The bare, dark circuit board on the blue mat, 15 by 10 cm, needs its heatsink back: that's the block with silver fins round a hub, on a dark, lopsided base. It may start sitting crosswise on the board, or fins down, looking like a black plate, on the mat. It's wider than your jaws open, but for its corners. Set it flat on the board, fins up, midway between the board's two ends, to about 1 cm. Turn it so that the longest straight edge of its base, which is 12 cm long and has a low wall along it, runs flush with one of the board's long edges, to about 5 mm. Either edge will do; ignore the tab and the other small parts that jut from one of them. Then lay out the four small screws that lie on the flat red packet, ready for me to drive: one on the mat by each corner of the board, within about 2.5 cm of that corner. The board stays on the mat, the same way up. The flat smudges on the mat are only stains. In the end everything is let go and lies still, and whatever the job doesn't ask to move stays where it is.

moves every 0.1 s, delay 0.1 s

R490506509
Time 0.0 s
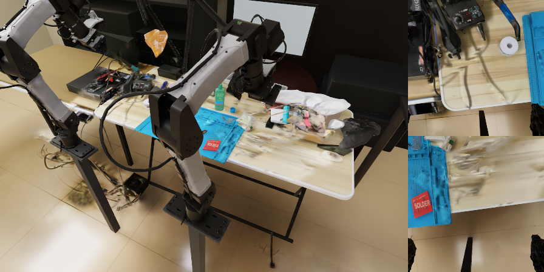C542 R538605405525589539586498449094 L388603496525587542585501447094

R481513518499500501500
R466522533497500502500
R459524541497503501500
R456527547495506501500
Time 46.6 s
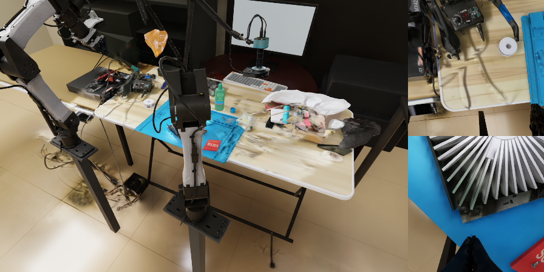C542 R483672435498598518590494543003 L388603496526587542584501446094

R500527491490500499498
R500522492492500499498
R500521492492500499498
R500517493493500499498
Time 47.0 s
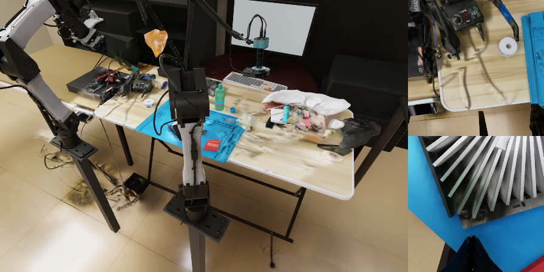C542 R483676434499599513590496543003 L388603496526587542584501446094

R500515494494500499498
R500513494495500499498
R500513494495499499498
R500513494495499499514
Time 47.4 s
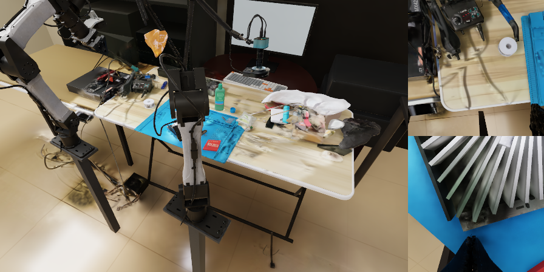C542 R483677434499599512590496543003 L388603496526587542584501446094

R500513494495499499510
R500511494495499500507
R500508495497500500500
R501508496
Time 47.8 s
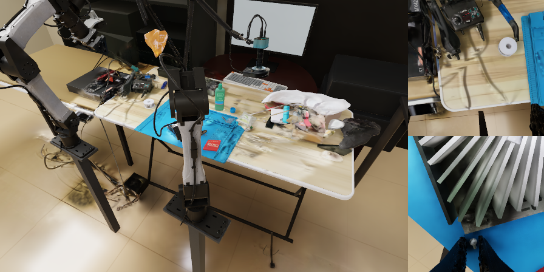C542 R483678433499600510590497544013 L388603496526587542584501446094

R501507496
R501507496
R501494497502500500500
R502481499507500501500
R512471500508511502500
R522461501509522503500
R530462502508539505512
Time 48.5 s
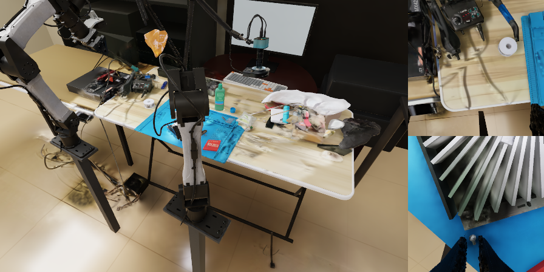C542 R484674434499599515592495538013 L388603496526587542584501446094

R535468500505551507512
R535475498503557509507
R535477499503560509500
R534484497500553507500
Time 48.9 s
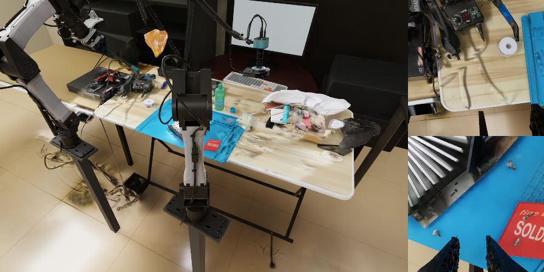C542 R495670435501598518599501488024 L388603496526587542584501446094

R533489496496546506500
R523498493493530504500
R513509489491518503500
R504510485491509502500
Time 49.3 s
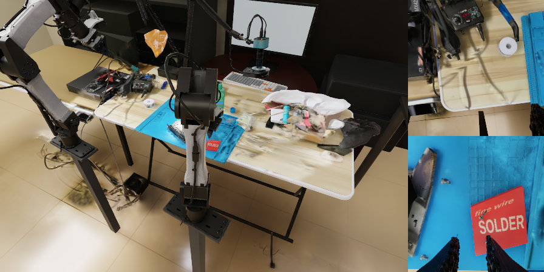C542 R504670436503599514588504453024 L388603496526587542584501446094

R501503487494505501500
R501498490497503501500
R501496491498502501500
R501496491498502501500
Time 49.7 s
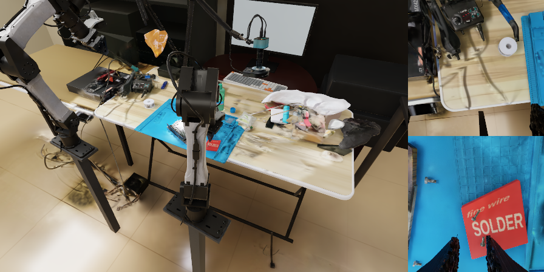C542 R504671435503599511587503451024 L388603496526587542584501446094

R501496491
R500496492
R500496494
R501496496
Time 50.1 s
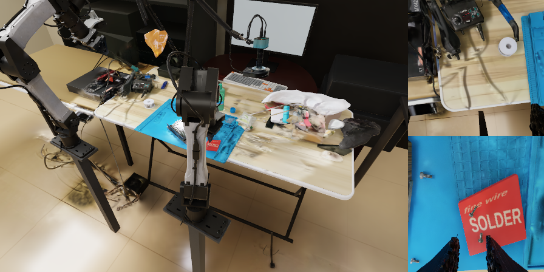C542 R503672433502600509587502450024 L388603496526587542584501446094

R501496498
R500496499
R499497500
hold
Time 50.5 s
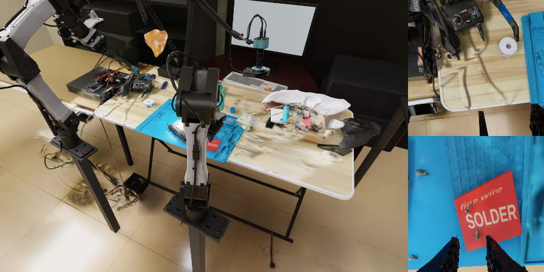C542 R504670433503599510586503449024 L388603496526587542584501446094

R498501499
R499502499
R499502499
hold
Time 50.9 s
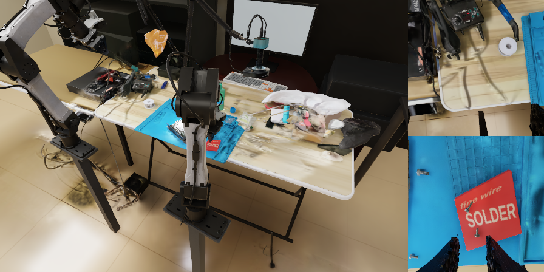C542 R504670433502600509586503449024 L388603496526587542584501446094

hold
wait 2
R500506499498504500500
R499512497496508501500
R499517496494509501500
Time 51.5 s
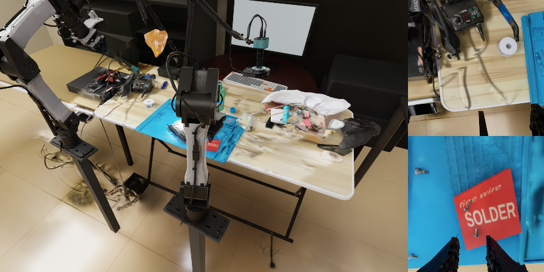C542 R504671433502600509585503447024 L388603496526587542584501446094

R499523494492508501500
R499525493491505501500
R499524494491503501500
R499518495493501501500
